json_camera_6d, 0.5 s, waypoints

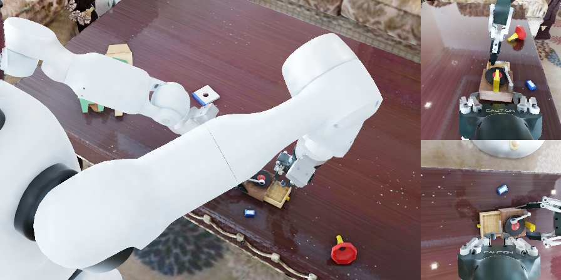R 175 105 1218, -20 39 90, -80 -60 8, 24. L 105 105 1262, 69 66 29, -43 70 -57, 69. Camera 1064, 0 -63 -78
{"right": {"position": [0.175, 0.105, 1.218], "rotation": [-0.568, 0.701, -0.432, -0.798, -0.597, 0.081], "gripper": 0.024}, "left": {"position": [0.105, 0.105, 1.262], "rotation": [0.582, -0.268, -0.768, -0.428, 0.702, -0.569], "gripper": 0.069}}

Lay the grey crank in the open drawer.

{"right": {"position": [0.174, 0.116, 1.231], "rotation": [-0.547, 0.711, -0.442, -0.813, -0.577, 0.079], "gripper": 0.017}, "left": {"position": [0.105, 0.105, 1.262], "rotation": [0.583, -0.267, -0.767, -0.427, 0.703, -0.569], "gripper": 0.027}}
